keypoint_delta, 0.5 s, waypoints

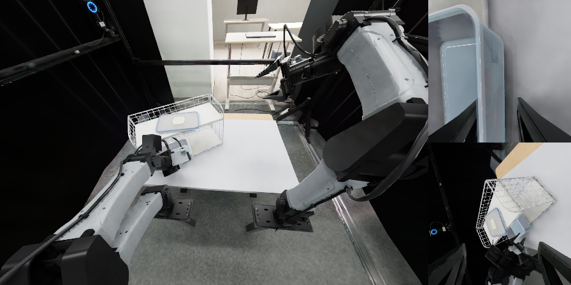R 169 209 430, -74 53 41, 46 84 -27, 78. L -200 517 298, 17 86 49, 40 39 -83, 39. Camera 570, -2 77 63, 100 3 0

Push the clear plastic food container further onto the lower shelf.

R500500500498496501502504499 L509504505457495538458467532
